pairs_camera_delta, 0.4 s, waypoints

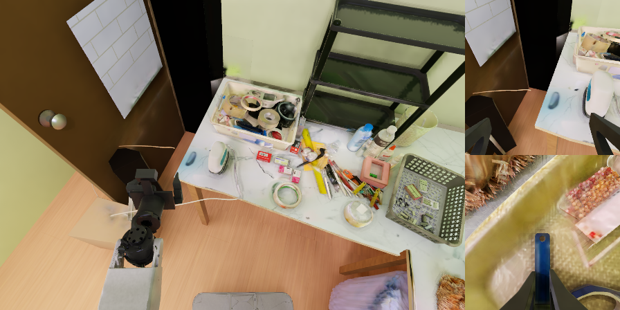R 775 538 632, -26 0 97, 90 -36 24, 12. L -203 62 652, -3 -63 78, 100 1 4, 89. Base. Camera 835, 1 -53 -85

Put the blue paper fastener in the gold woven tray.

R: position x=+0 y=+0 z=-1 rotation rx=+0.3 ry=+0.2 rz=-0.1 grip=+13 | L: grip=-1 | base forward=+0 left=+0 turn_left=+0.0
